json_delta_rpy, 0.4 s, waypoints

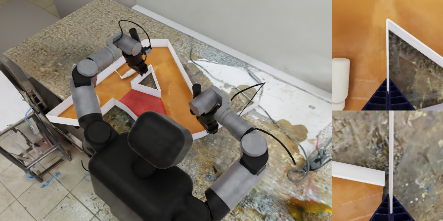R 416 -32 32, 24 -10 -97, -33 -94 1, 3. L 495 459 44, 30 1 -95, 1 -100 -1, 3. Camera -174 -234 1039, 46 35 -82, 61 -79 0

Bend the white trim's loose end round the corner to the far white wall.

{"right": {"position": {"x": -27.6, "y": -34.9, "z": 0.3}, "rotation": {"roll": 0.9, "pitch": 0.3, "yaw": -17.4}, "grip": 0.00}, "left": {"position": {"x": 1.3, "y": -3.9, "z": 0.0}, "rotation": {"roll": -0.5, "pitch": -0.2, "yaw": -0.4}, "grip": 0.00}}
